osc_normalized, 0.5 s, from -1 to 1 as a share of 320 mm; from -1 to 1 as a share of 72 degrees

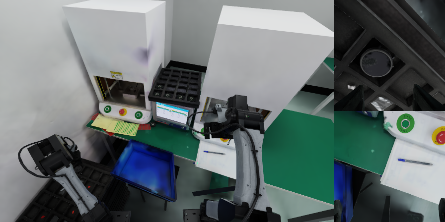R 274 -267 310, 45 3 -89, 1 -100 -3, 98. L 308 521 -67, -1 -2 -100, 42 -91 2, 49. Camera -93 -21 829, 70 -4 -71, -3 -100 3

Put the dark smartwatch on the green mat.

[0.000, 0.000, 0.000, 0.000, 0.000, 0.000, -1.00, -0.005, 0.001, -0.049, 0.000, -0.001, 0.001, 0.01]
